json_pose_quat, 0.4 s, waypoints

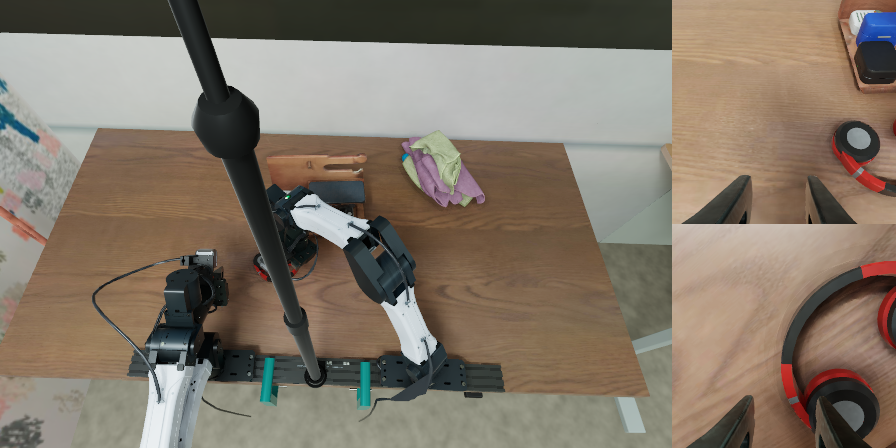R 256 75 73, -16 13 -98, 63 78 0, 28. L 193 252 146, 83 1 -56, 1 -100 0, 26. Camera -152 -36 1001, 49 0 -87, 3 -100 1
{"right": {"position": [0.256, 0.075, 0.073], "rotation": [0.097, -0.333, -0.937, -0.036], "gripper": 0.028}, "left": {"position": [0.193, 0.252, 0.146], "rotation": [0.003, -0.884, -0.006, -0.468], "gripper": 0.026}}

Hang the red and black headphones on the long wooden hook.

{"right": {"position": [0.252, 0.080, 0.018], "rotation": [0.097, -0.334, -0.937, -0.035], "gripper": 0.027}, "left": {"position": [0.193, 0.252, 0.145], "rotation": [0.002, -0.884, -0.006, -0.468]}}
